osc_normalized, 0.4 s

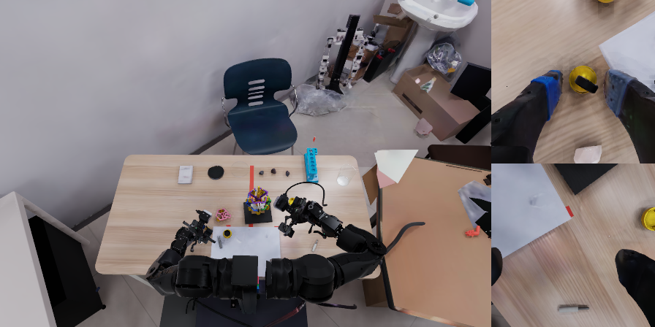R 276 -126 169, 24 33 -91, 86 -51 4, 79. L 284 206 12, 45 -27 -85, -52 -86 0, 31. Camera -139 9 1249, 53 2 -85, 1 -100 -2

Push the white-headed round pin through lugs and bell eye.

[0.000, 0.000, 0.000, 0.000, 0.000, 0.000, -0.76, -0.030, 0.014, 0.058, 0.000, 0.002, -0.008, 0.26]
